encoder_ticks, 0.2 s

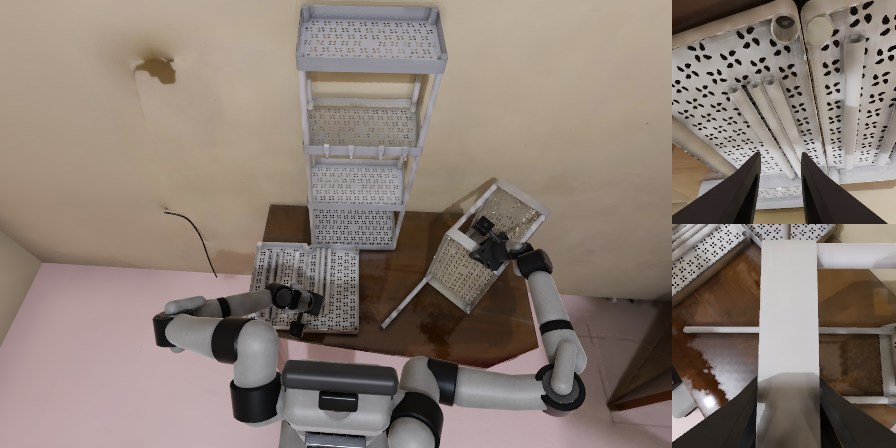R joints 39 104 57 -107 58 32 -58, 469 -378 313, 36 45 -82, 77 -64 -1, 34. L joints -36 55 -72 -115 -93 -27 -45, 356 112 105, 36 -8 -93, 24 97 1, 29. Camera -133 -1 1373, 53 4 -85, 8 -100 1
2487,3234,2691,831,2711,2414,1385,34,1636,2677,1227,737,989,1740,1538,29

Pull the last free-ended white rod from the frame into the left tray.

2487,3234,2691,831,2711,2414,1385,0,1635,2559,1216,763,981,1692,1482,30
